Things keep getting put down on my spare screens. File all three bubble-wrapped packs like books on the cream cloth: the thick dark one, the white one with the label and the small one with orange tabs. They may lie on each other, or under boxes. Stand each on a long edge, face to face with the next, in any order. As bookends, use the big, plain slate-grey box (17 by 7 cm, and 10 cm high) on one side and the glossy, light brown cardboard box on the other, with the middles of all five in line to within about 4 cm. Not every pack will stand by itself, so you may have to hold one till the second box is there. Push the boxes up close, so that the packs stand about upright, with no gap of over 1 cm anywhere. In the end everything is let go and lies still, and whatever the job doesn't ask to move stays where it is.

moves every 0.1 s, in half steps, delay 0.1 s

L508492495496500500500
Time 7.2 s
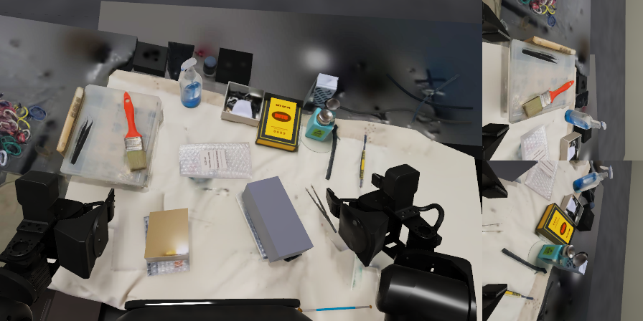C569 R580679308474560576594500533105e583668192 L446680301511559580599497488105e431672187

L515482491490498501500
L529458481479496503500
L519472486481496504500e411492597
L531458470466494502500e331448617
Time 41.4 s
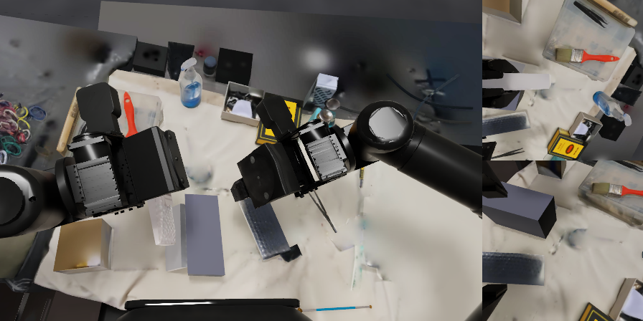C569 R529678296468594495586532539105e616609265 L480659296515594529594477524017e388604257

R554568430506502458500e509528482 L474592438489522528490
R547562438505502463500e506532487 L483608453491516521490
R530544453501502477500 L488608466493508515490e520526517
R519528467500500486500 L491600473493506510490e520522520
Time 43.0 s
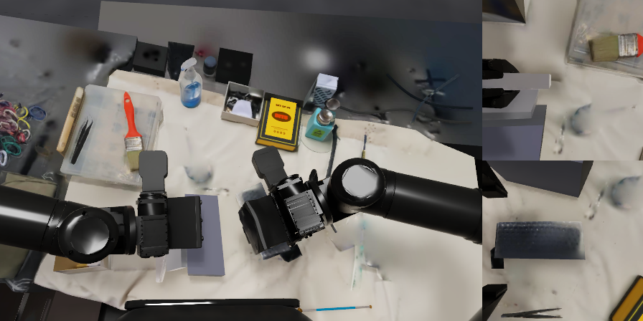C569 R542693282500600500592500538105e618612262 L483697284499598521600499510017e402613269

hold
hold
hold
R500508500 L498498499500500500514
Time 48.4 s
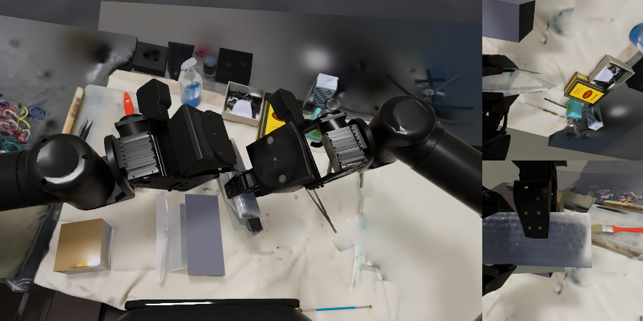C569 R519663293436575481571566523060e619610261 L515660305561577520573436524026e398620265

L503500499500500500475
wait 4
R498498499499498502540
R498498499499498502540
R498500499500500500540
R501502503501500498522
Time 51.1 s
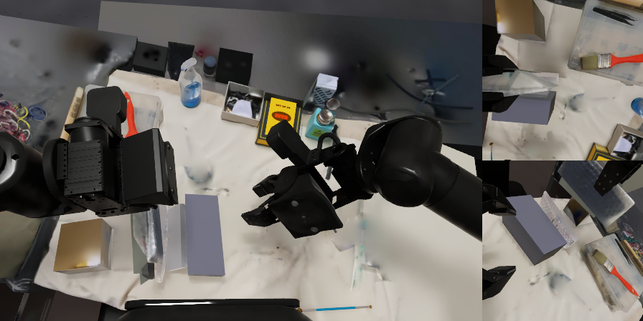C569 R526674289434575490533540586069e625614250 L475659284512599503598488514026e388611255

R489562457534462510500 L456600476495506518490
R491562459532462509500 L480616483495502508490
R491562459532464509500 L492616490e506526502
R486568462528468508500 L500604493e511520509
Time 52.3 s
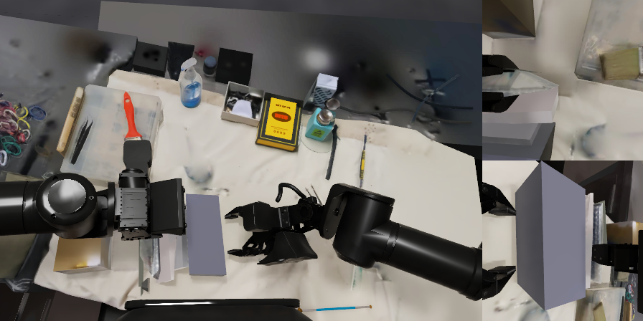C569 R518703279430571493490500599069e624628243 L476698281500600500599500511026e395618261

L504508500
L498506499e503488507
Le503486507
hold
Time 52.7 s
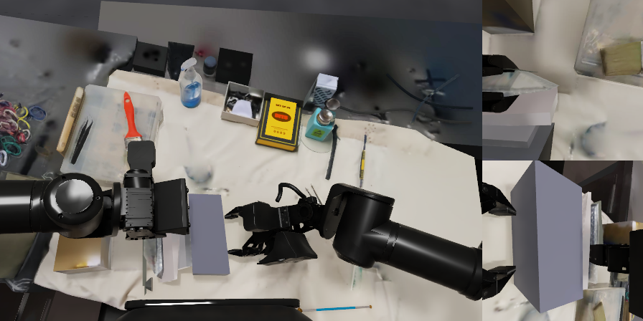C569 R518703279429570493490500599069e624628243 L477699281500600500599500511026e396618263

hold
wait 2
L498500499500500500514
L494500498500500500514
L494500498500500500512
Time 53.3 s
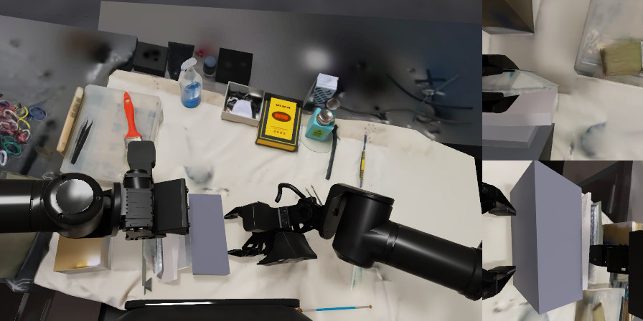C569 R518703279429570493490500599069e624628243 L477699281500600500599500511030e396617263

Le501490503
L499486502e500482504
L499472502
L501440503
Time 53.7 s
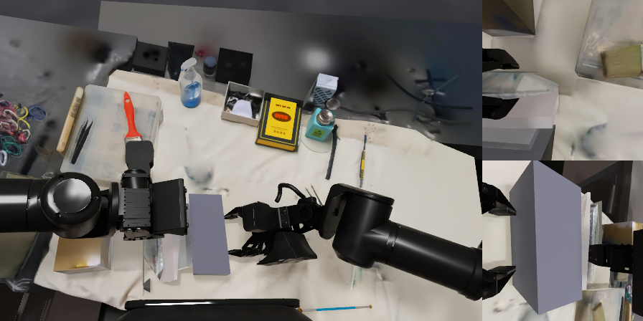C569 R518703279429570493490500599069e624628243 L477697281500600499599500511038e395615263

L500412504
L485404505509514494500
L468412498514528490500
L451440492515538488500
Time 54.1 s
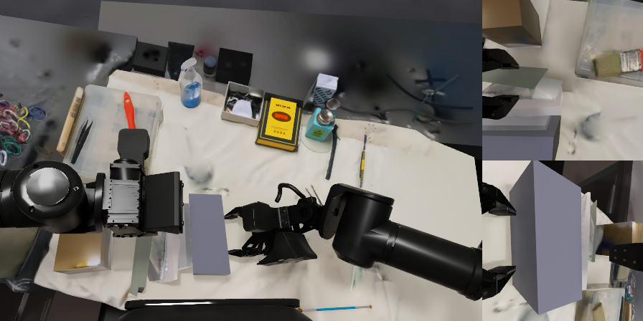C569 R518703279429570493490500599069e624628243 L474682280502600502600498504038e391608259

L444462490517544485500
L435478489519544486514
L434482488519544486514
L432490487516546486510
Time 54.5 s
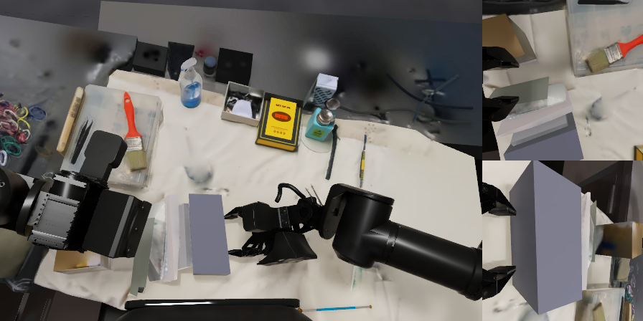C569 R518703279429570493490500599069e624628243 L463675277515598511595489471045e379603243

L429494488518546488500
L426498490518544488500
L425498487519544486500
L425498487519544486500
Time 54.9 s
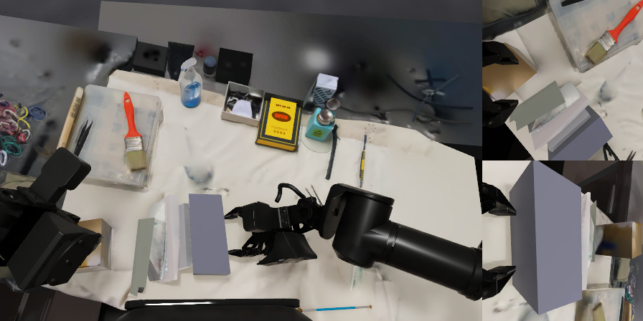C569 R518703279429570493490500599069e624628243 L449675274530594514578484439051e373603224

L423498483518546488500
L415498476519552486500e506504340
L407498471521558485500e518498328
L410518463521566485500e524488349
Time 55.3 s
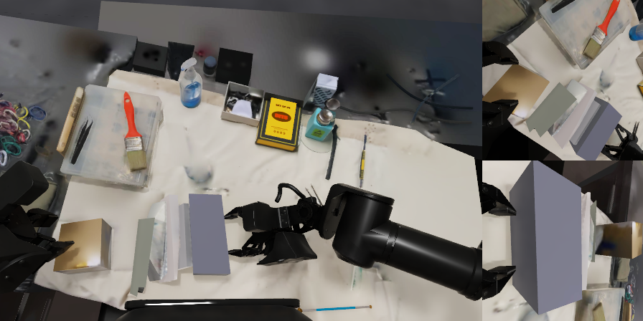C569 R518703279429570493490500599069e624628243 L439674274543589517560486421051e372603205

L412540452520572487500e524482385
L427580443516576489500e513486444
L445614445513570491500e498498506
L474622459508552491500
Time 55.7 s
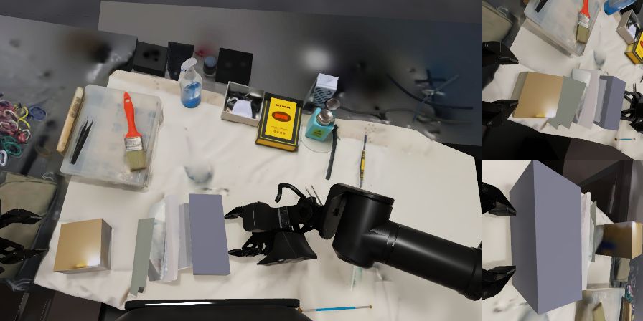C569 R518703279429570493490500599069e624628243 L429678273555582513530495405051e374602189

L493616474505536492500
L507586490500514496500
L510562495
L509538497
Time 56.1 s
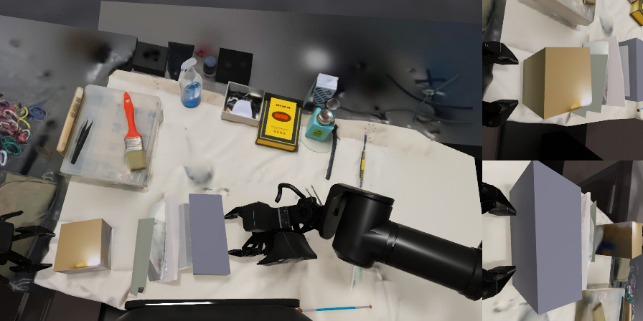C569 R518703279429570493490500599069e624628243 L428700268562578502503500400051e372605201

L507524497
L500512500
L498506499
L496504500
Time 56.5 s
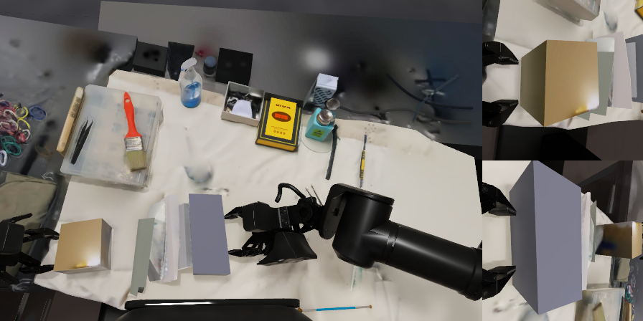C569 R518703279429570493490500599069e624628243 L430704268562578501503499400051e371606204

hold
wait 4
L507500500500502500500
L513500501
L531500503500506500500
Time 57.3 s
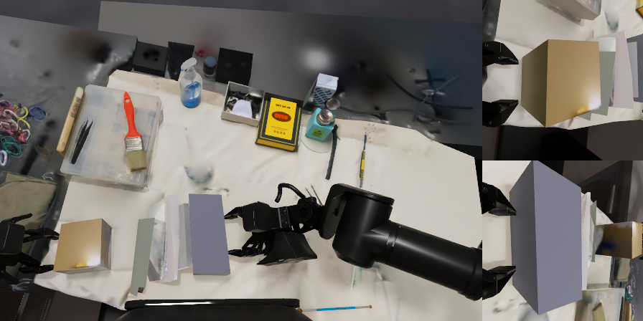C569 R518703279429570493490500599069e624628243 L430704268562579501502499400051e371607205

L544498505500508500500
L553496506500508500500
L556496505501508498500
L551494506
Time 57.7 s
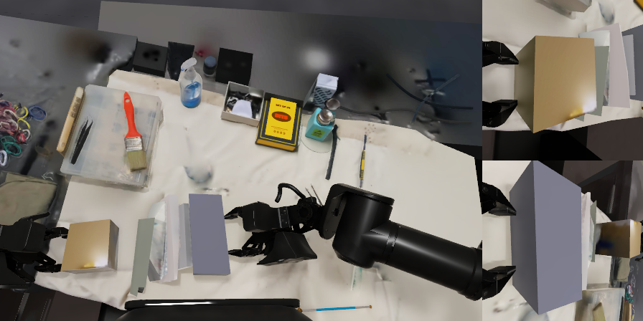C569 R518703279429570493490500599069e624628243 L438705268561579498498499400052e371608209

L542494506
L537496505
L540494504
L538494503
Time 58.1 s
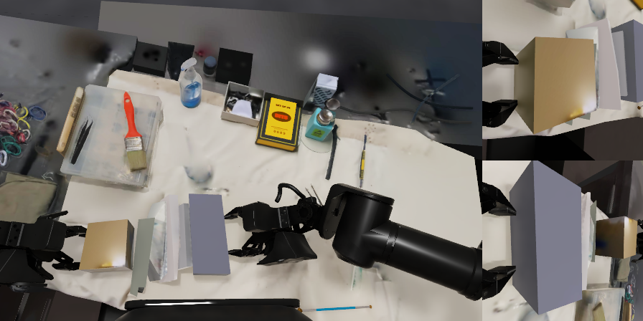C569 R518703279429570493490500599069e624628243 L446705269561579497497499400052e372609214

L536494504
L526494505
L518494505
L511494502
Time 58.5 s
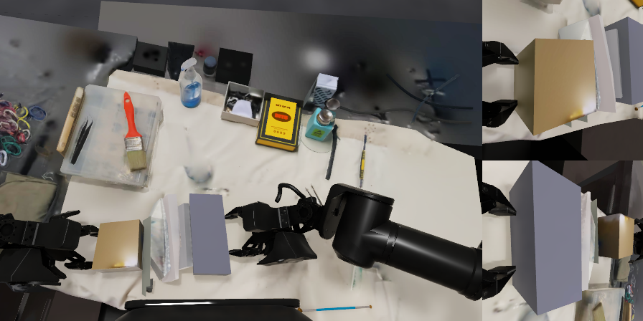C569 R518703279429570493490500599069e624628243 L451705270561579497497499400052e372610217

L508494503
L506494502
L505494503
L505494503
L505494503
L504496500
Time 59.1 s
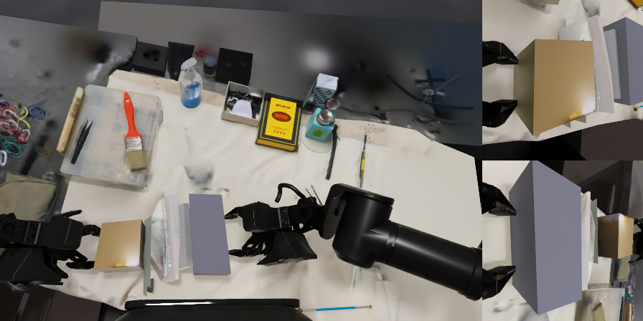C569 R518703279429570493490500599069e624628243 L452705270562579497497499400052e372610217

hold
hold
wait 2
L504500500
L509500501
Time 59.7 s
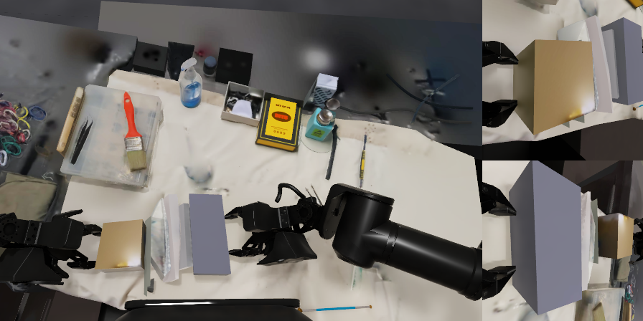C569 R518703279429570493490500599069e624628243 L452704270562579497496499400052e372610218

L511500502
L512500500
L512500500
L513500501
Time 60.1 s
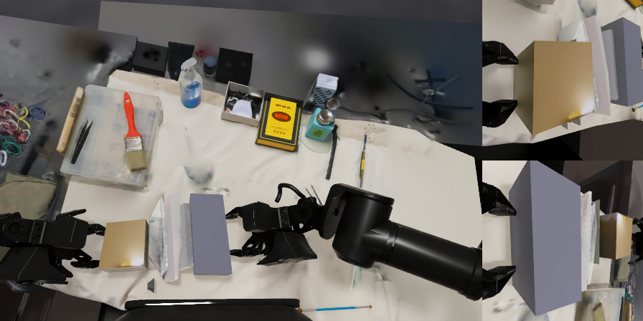C569 R518703279429570493490500599069e624628243 L454704270562579497497499400052e372611219

L512500500
L512500500
L512500500
L513500501
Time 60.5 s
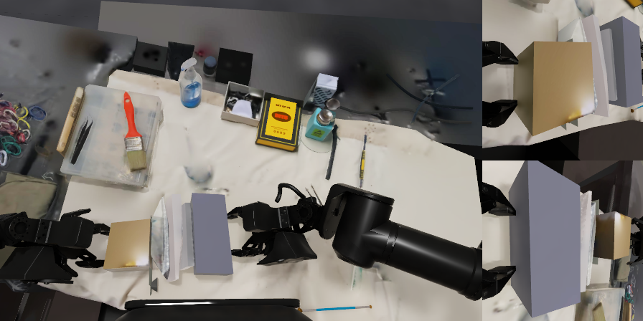C569 R518703279429570493490500599069e624628243 L456704270562579497497499400052e373611220

L512500500
L512500500
L512500500
L513500499
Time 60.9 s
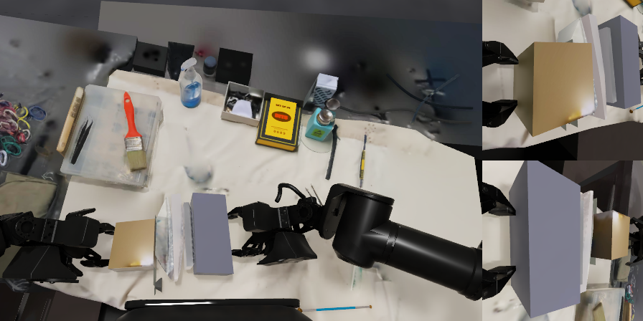C569 R518703279429570493490500599069e624628243 L458704271562579497497499400052e373612222

L513500499
L514500500
L514498500
L514498500
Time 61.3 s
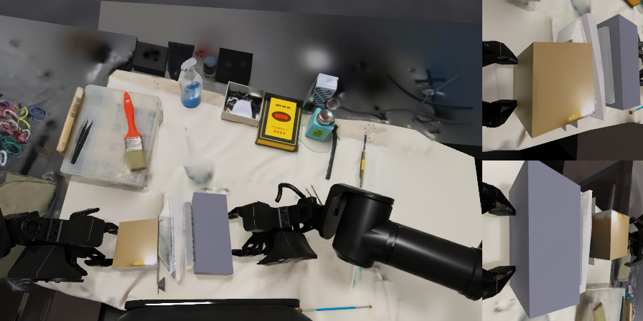C569 R518703279429570493490500599069e624628243 L460705271561579497497499400052e373612224

L511498498
L500500500500500500500
L500500500
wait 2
R512498500 L488498497
R525496502 L474498495
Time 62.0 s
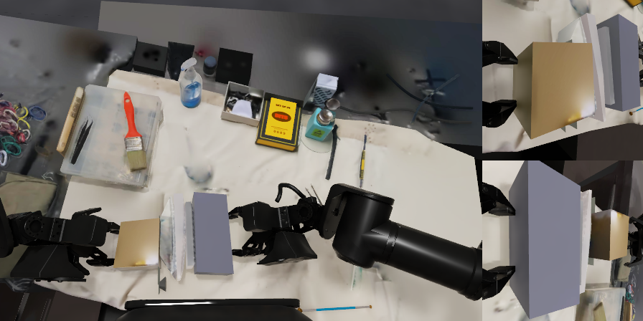C569 R518703279429570493490500599069e625628243 L461705271561579497497499400052e373612224

R544470505 L456470495
R559444507 L440446497
R552418512 L448422502
R542408513 L458412502
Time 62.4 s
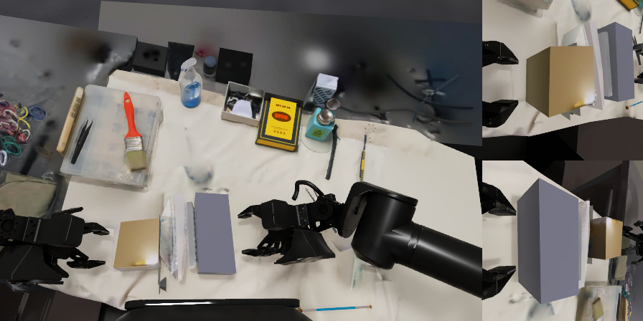C569 R525698278429570492489501599069e628622239 L454699270562579496496498400052e372609216

R528430511504500498536 L473434501502498501540
R520456510504502498536 L482460502502498501540
R509480504503500499526 L490484501500500500540
R507492504501500498509 L492496502502500501524
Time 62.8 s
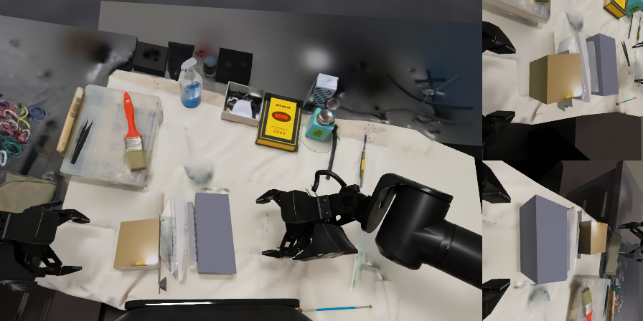C569 R531684280429570493490500599100e632612234 L448685270562579497496499400086e371606205

R503498502 L496502500499500502513
L494502501
L496502500
L496502500
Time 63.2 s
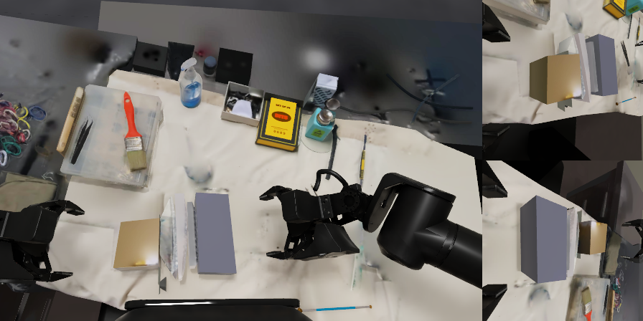C569 R531683280430571493490500599105e632612234 L448684270562579497496499400105e371605205

L496502500
L496502500
L497502501
hold
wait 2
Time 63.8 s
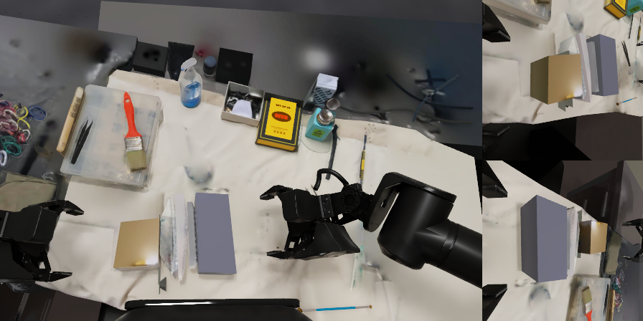C569 R531683280430571493490500599105e632611234 L448685270561579497496499400105e371605205

hold
hold
hold
hold
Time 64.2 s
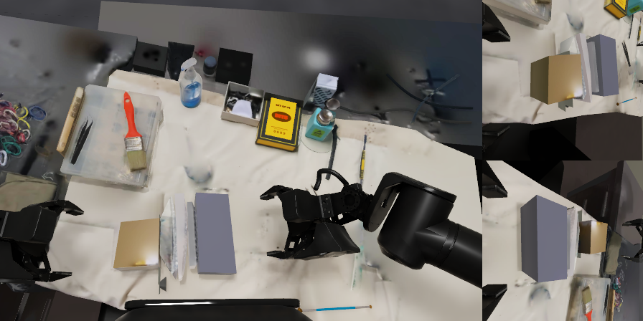C569 R531683280430571493490500599105e632611234 L448685270561579497496499400105e371605205

hold
hold
hold
hold
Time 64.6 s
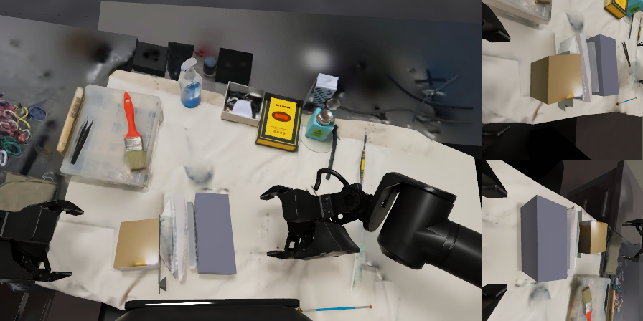C569 R531683280430571493490500599105e632611234 L448685270561579497496499400105e371605205

hold
hold
hold
hold
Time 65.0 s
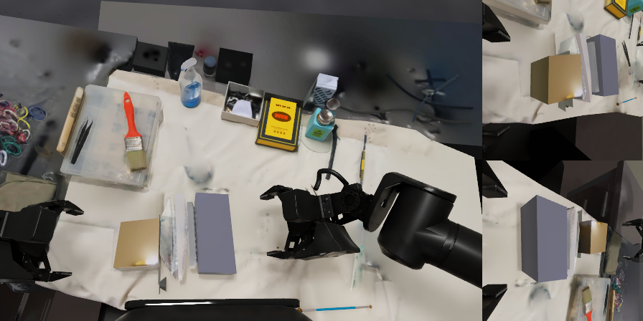C569 R531683280430571493490500599105e632611234 L448685270561579497496499400105e371605205

done
